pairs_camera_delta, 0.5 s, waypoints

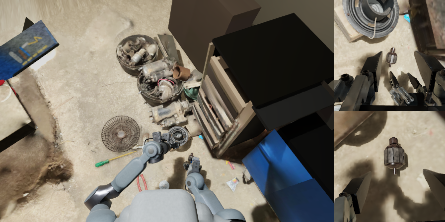R 168 348 1416, 7 -9 99, 98 17 -5, 70. L 56 209 1298, 43 5 90, 88 -23 -41, 42. Camera 1521, -2 -44 -90

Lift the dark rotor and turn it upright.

R: position x=-3 y=-1 z=+18 rotation rx=-1.4 ry=+2.7 rz=-0.9 grip=-1 | L: position x=-3 y=+1 z=+2 rotation rx=-0.1 ry=-0.4 rz=+0.0 grip=-1
